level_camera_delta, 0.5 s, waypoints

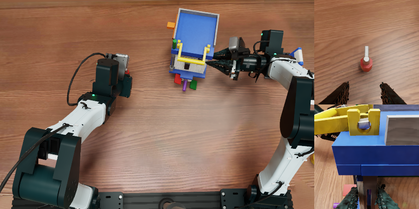R 172 756 412, -97 16 18, 18 0 98, 17. L -118 818 383, 14 71 68, 98 0 -20, 29. Camera 899, 0 95 33, 100 0 0

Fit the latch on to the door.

R501500501501500499520 L506526530501501499501
